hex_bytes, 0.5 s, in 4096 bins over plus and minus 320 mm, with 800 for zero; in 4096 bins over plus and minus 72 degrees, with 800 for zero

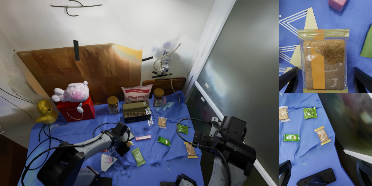R 325 559 215, 24 88 42, 92 -7 -38, 98. L -78 840 300, 22 96 19, 63 0 -78, 84. Camera 864, 3 74 67, 100 -3 0

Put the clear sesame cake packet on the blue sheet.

8008008008008008000008008028098007FB8013E8
